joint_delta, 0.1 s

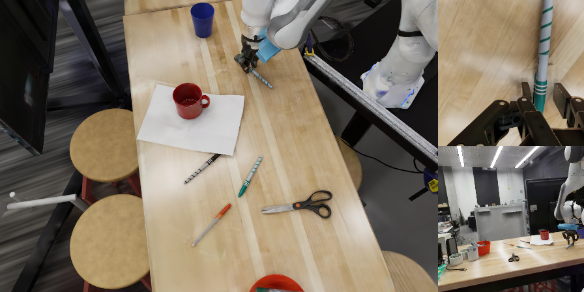R joints -30 8 -20 -147 6 156 35, 287 -349 14, 0 0 -100, 100 0 0, 32. Camera 863 129 896, -30 -33 -89, -74 67 0

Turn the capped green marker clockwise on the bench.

R500501500501500500500497
